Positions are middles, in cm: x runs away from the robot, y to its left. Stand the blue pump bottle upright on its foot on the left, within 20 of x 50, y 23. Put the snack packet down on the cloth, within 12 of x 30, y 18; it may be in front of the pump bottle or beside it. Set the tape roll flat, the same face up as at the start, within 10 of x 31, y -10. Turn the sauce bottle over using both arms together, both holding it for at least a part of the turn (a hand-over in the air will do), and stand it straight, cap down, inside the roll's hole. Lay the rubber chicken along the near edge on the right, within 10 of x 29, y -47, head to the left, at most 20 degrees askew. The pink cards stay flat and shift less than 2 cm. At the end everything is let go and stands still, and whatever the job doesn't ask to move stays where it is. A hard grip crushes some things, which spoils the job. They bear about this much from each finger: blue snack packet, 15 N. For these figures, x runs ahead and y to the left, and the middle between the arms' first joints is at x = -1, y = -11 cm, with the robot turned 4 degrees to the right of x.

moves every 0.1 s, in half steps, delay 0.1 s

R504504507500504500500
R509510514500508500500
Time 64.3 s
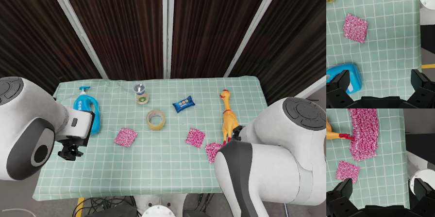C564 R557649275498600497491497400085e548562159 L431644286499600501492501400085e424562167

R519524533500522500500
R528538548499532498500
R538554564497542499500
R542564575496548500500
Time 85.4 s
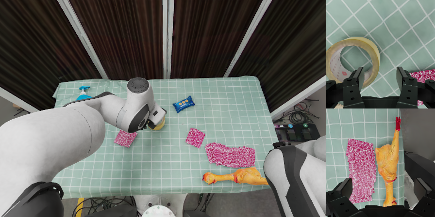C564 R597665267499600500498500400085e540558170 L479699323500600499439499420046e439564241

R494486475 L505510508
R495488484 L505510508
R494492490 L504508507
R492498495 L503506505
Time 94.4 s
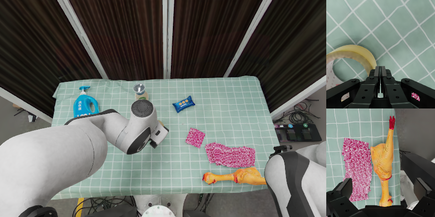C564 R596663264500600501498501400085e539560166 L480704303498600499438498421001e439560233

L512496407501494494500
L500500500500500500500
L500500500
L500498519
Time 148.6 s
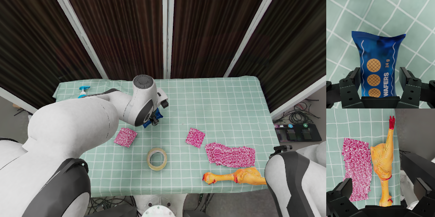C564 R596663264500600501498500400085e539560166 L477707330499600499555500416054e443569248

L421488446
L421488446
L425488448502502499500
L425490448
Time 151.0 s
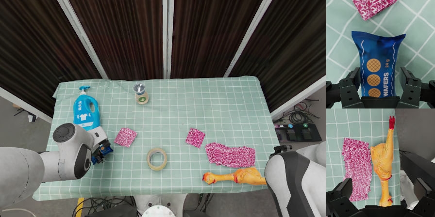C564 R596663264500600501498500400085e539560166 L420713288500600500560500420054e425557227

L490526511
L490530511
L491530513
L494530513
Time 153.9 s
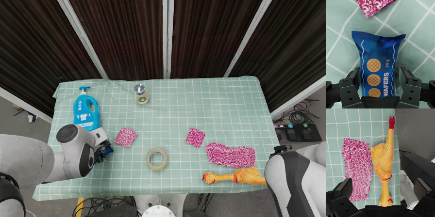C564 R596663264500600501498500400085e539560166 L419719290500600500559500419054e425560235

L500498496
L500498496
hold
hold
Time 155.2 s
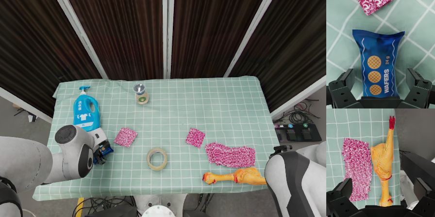C564 R596663264500600501498500400085e539560166 L418718290500600500558500419072e425559233

L510452505499502503500
L516428511499502506500
L538408526499508513513
L554396541497512518513
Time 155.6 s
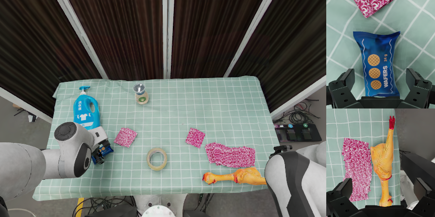C564 R596663264500600501498500400085e539560166 L420711290497600498555500416073e425557226

L574396562498520527512
L589404574497526533500
L588424577497526533500
L582442574496524531500
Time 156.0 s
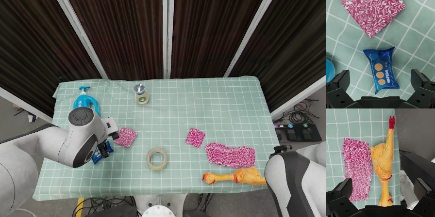C564 R596663264500600501498500400085e539560166 L431695298483598498543506410085e426554215

L573458570495520529500
L547480553497512521500
L547490556495512522500
L551496562493514523500
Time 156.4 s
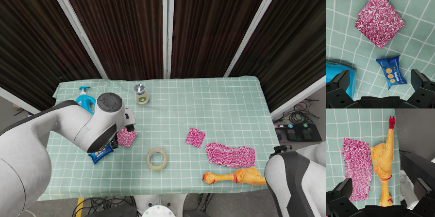C564 R596663264500600501498500400085e539560166 L439686305471596500531510406085e429555215

L564492571493518526500
L558500563494512520500
L564502568495514522500
L565504573495514522500
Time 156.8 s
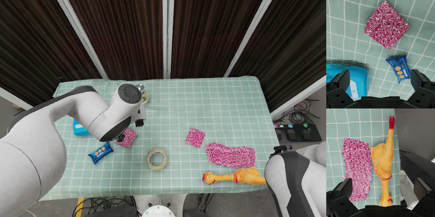C564 R596663264500600501498500400085e539560166 L446681312461592501521510403085e432556220

L572502580494516525500
L566506572495514522500
L570510577495516522500
L572512580496516524500
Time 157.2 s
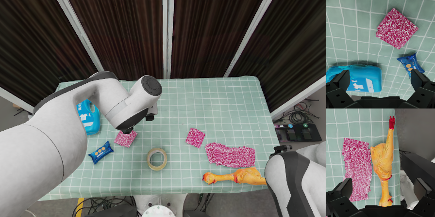C564 R596663264500600501498500400085e539560166 L453676320452587504511510401085e437558228

L576512587495518527500
L567516573494514520500
L570522577494516520500
L570524581492518521500
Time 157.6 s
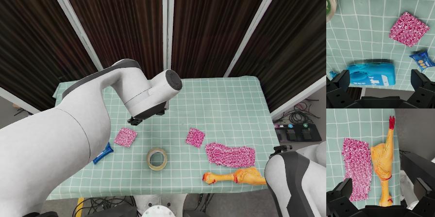C564 R596663264500600501498500400085e539560166 L461674329443582507502510401085e442562236

L573524589492522524500
L562526572493516519500
L566532574492516517500
L566536579491518520500
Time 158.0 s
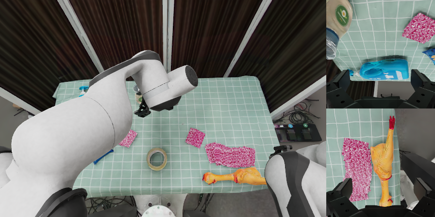C564 R596663264500600501498500400085e539560166 L468672338435576511492508401085e449568244

L569536587491520520500
L560538573493516516500
L559540567492514514500
L550540561492512514500
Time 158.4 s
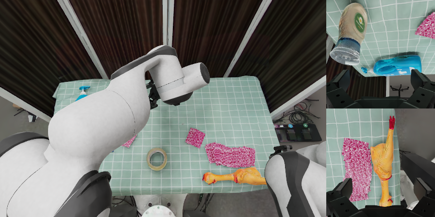C564 R596663264500600501498500400085e539560166 L475672347431570516484506402085e455575250

L545538557494510513500
L543538553496510512500
L539538547495508510500
L534538540495508510500
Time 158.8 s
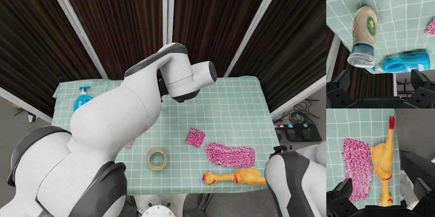C564 R596663264500600501498500400085e539560166 L479673353428567518479503402085e459581255

L530538536495508508500
L527538532495506508500
L525536529495506508500
L525536529495506508500
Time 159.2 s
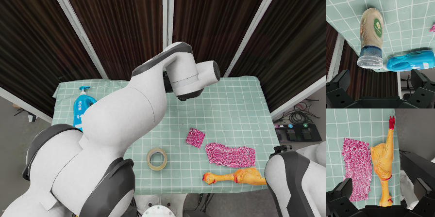C564 R596663264500600501498500400085e539560166 L482673356426565519477502403085e461584257

L524536527497506507500
L521536522496504505500
L517536515498504504500
L513536513
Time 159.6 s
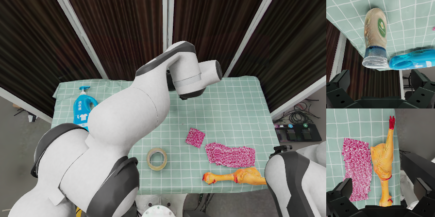C564 R596663264500600501498500400085e539560166 L483673358426564520476502403085e463586258

L512536511
L514536510
L514534510
L510528508
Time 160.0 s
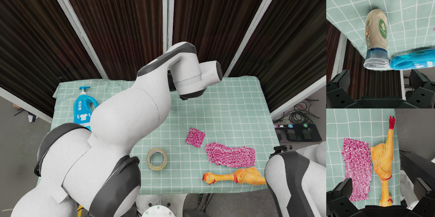C564 R596663264500600501498500400085e539560166 L484675359425563520475501403085e463588259

L506518506
L502506503
L498496501
L497490499
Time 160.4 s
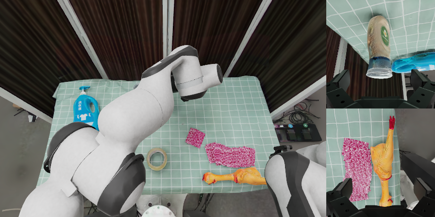C564 R596663264500600501498500400085e539560166 L485679360425563520474500403085e465591260

L498492497
L497494495
L496496493
L496496493
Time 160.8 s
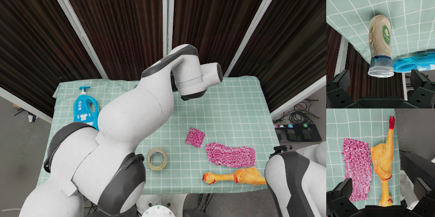C564 R596663264500600501498500400085e539560166 L485678360425563520474500403085e465591260

L485508498
L472518501
L450538508
L438554513
L445552514
L449552513
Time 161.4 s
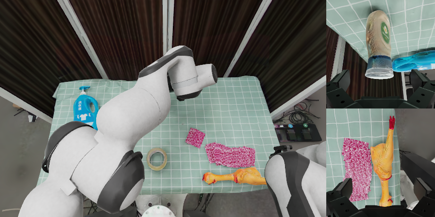C564 R596663264500600501498500400085e539560166 L478682361424562519475499403085e463591261

L457548511
L464544511
L469542510
L475538509
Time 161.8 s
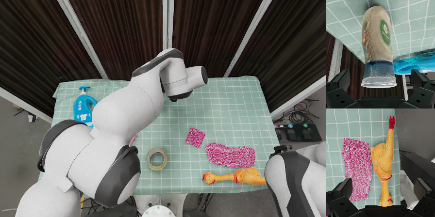C564 R596663264500600501498500400085e539560166 L471687363424562519474498403085e461591263

L479536508504500495500
L484532508504500495500
L485532507504500495500
L486532509504500495500
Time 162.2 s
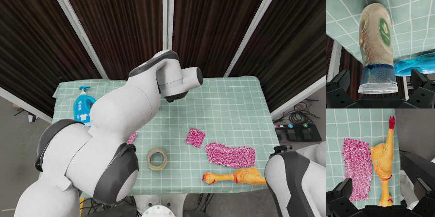C564 R596663264500600501498500400085e539560166 L468689364424562519474497403085e460591263

L486534509504500495500
L486532509504500495500
L491530508504500495500
L495526508506498494500
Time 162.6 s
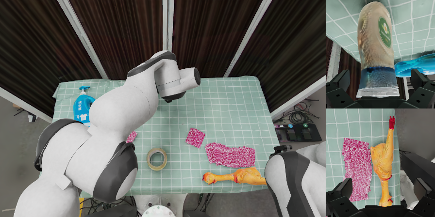C564 R596663264500600501498500400085e539560166 L466691364424562519474497403085e459591264

L499522506506500494500
L500522504506500494500
L500520504507500496500
L500520504505498497500
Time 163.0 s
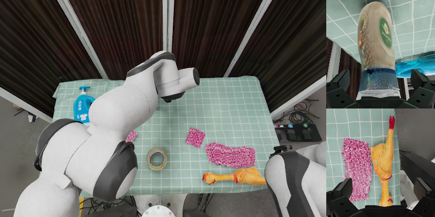C564 R596663264500600501498500400085e539560166 L466691364424562519474498404085e459592264

L499518503
L499514503
L501508502
hold
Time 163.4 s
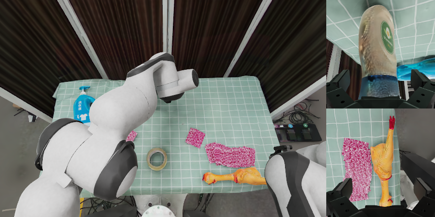C564 R596663264500600501498501400085e539560166 L466694365425563519474499403085e459592264

hold
L503496501
L503496501
L503498501
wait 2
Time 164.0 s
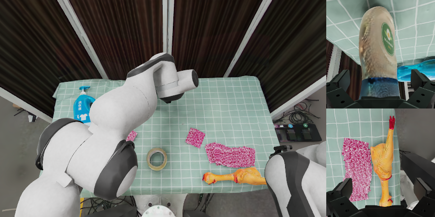C564 R596663264500600500498500400085e539560166 L466694365425563520474500403085e459592265

hold
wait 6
L499498498500500500460
L499498498500500500460
L499498498500500500460
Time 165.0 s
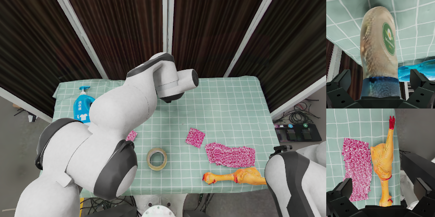C564 R596663264500600501498500400085e539560166 L466694365425563520475500403068e459592265

L499498498500500500460
L499498498500500500460
L499500498500500500460
L499500498500500500460
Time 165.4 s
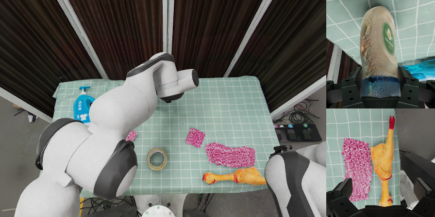C564 R596663264500600501498500400085e539560166 L466694365425563520474500403049e459592265

L499500498500500500460
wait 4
L499488498
L498478497
L499458491496498493490
L499440484494498487490
L500428467487494475490
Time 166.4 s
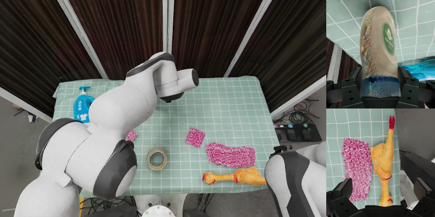C564 R596663264500600500498500400085e539560166 L466692365426564520475501403049e458590264

L500424451480492465490
R493496504498504504500 L498428440475492457490
R485494507496506505500 L496436434475492452490
R463488516491514515500 L498446433474494448490
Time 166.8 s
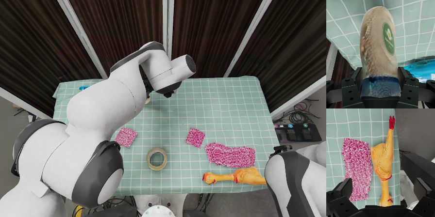C564 R596663264500600500498500400085e539559167 L467683360438578508482496402049e451582260

R441480526486522523500 L500454432476494447490
R419472537483530532500 L501458433476494447490
R408468546480534536500 L503460434477494448490
R429474538484526527500 L505470452485498462490
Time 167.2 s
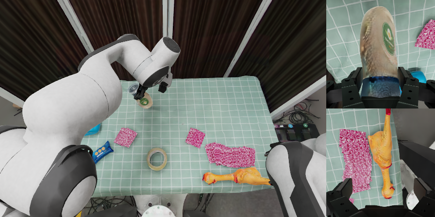C564 R587661267488599495486494401085e541558170 L466677351459591494486487402049e443574255

R429474538482526528500 L506470454485498462490
R422474537481530533500 L511472450485496457490
R433476528485526528500 L512476459487498464490
R429472533485526528500 L508470460487498461490
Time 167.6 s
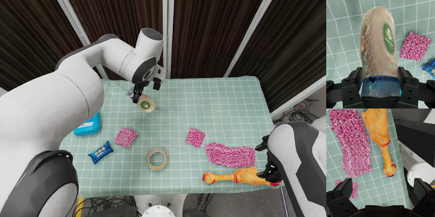C564 R578658272474596490475484405085e545556176 L466674345476596485487481403049e438570251

R421470536483528530500 L507466455486496455490
R407466540481530533500 L510464449482494450490
R400464544479532534500 L505460445484492449490
R419470537483524530500 L502464454487494461490
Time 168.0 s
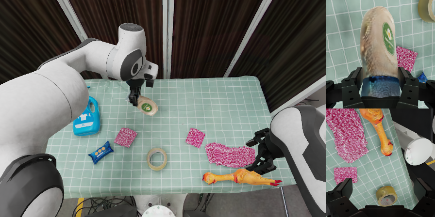C564 R567655277459591488465473410085e547555181 L467671339497597476488475404049e434567248

R419470537483524530500 L503464453487496461490
R413468538483528532500 L510466451485496457490
R423470532484524527500 L514470458488496463490
R418468535484524527500 L509470459487496461490
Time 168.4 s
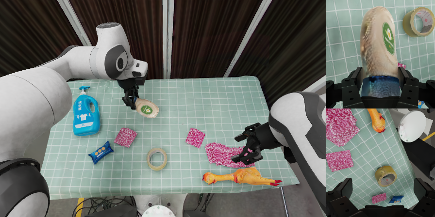C564 R557653282446583488458461418085e549554186 L467668333515594468487470406049e430565245

R413466538483524530500 L509468459486494459490
R418466535487522527500 L510468463488494463490
R414466535485522528500 L508466464490494461490
R409466539483524530500 L509464461491494459490
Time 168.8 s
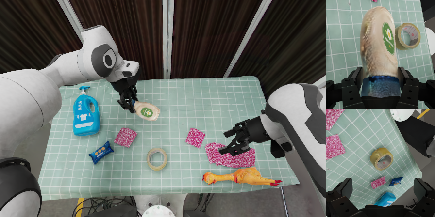C564 R547651287435576490454451426085e550554190 L467667328531587462486464408049e427564244

R414466535485522528500 L510464463490494461490
R410466538485522528500 L509466461490494461490
R409466539485524528500 L510466463491492459490
R413466538487522527500 L509468466492492460490
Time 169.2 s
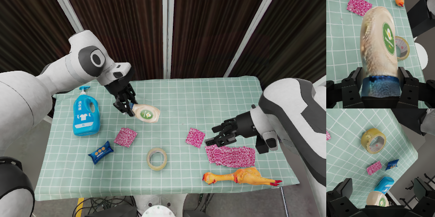C564 R535648292425566494453440435085e551554193 L468664323546577457483460410049e425564243

R410468540487522527500 L508468467492492460490
R407470544487524527500 L506468468492492460490
R407474544485524526500 L507466470492492460490
R405478544487524525500 L507466470491490459490
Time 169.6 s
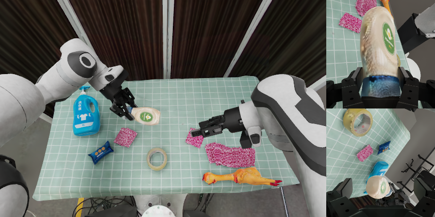C564 R522645298417555498454430445085e551554196 L468663318559566453480455413049e423564243

R403480542487522525500 L507468470492490458490
R409482539488522522500 L506470472493490459490
R410488533488520519500 L506470472492488458490
R410492530490518518500 L506470472491488456490
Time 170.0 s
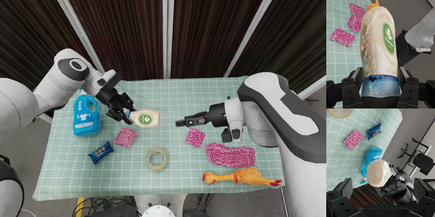C564 R509643304411546504457422454085e550554199 L468660312571551451476453415049e421564242

R411502520494514513500 L506472480492490460490
R414510514496508509500 L504476488496490467490
R423514509497506507500 L506480501498492475490
R433514507498504504500 L508484509503494482490
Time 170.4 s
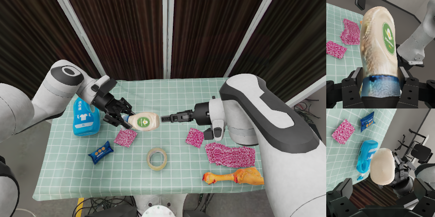C564 R497646307410543507459419458085e549554202 L468659308578540451473451417049e419564242

R444510505 L507484512504496483490
R454506505 L507486515505496485490
R461500506502504503500 L507486515505496485490
R467496507503504505500 L507486515503496486490
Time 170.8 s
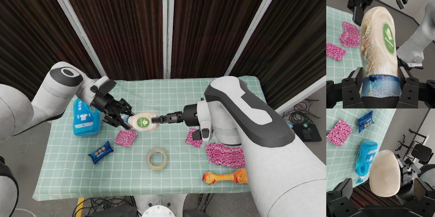C564 R490649307410543506458419460085e548554205 L469658308579538452473452417049e419564242

R469496508503504505500 L503490512503496489490
R471496506503502505500 L501494509503498493490
R477494505 L502498506
R475494506 L502500503
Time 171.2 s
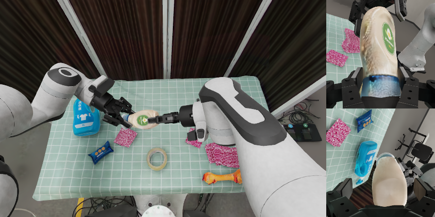C564 R488650307410543506458418460085e548554206 L469657309582535454472454416049e418564242

R475494509505502504500
R476492510505502504500
R479490508507502503500
R485488510507502503500
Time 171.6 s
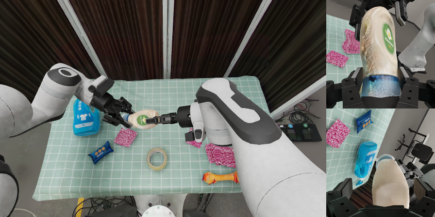C564 R486651307410543506458418461085e548555206 L469657309582535454472454416049e418564243

R486486509507502503500
R486486509505502504500
R486484509505502504500
R490488506505500504500
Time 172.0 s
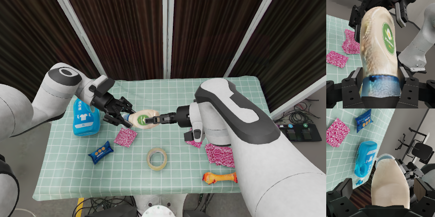C564 R485651308410542507459418461085e547555206 L469657309581535454472455416049e418564243

R493492504
R497496502
hold
hold
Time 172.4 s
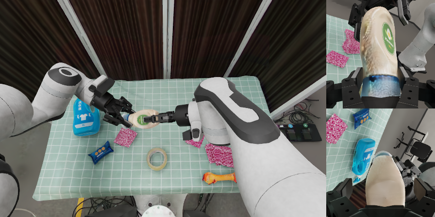C564 R484650308409541508459418459085e547555206 L469657309581535454472455416049e418564243

hold
R502500499500500500460
R502500499500500500460
R502500499500500500460
